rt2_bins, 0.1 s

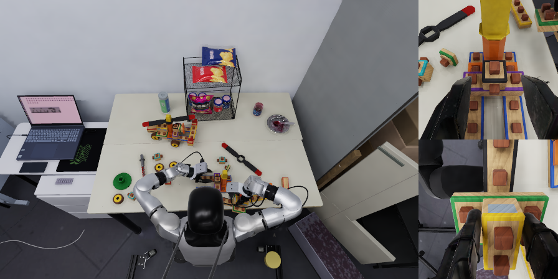R 165 -151 115, -13 27 -96, 98 -12 -16, 31. L 280 -20 117, 2 -86 -51, -100 -2 -1, 45. Camera -157 8 1169, 53 -2 -85, -1 -100 2

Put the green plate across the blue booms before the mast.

0 129 127 130 134 125 141 253 128 128 128 128 128 128 116
